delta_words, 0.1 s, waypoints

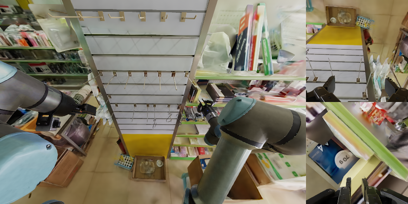R 407 539 613, 0 10 100, -73 68 -6, 21. L -309 346 305, -1 88 48, -100 0 -1, 88. Camera 615, 1 67 74, 100 -1 0

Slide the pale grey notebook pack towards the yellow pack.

R right 26 down 3 near 1 tipnear 7 ccw 7 tipright 41 close 21
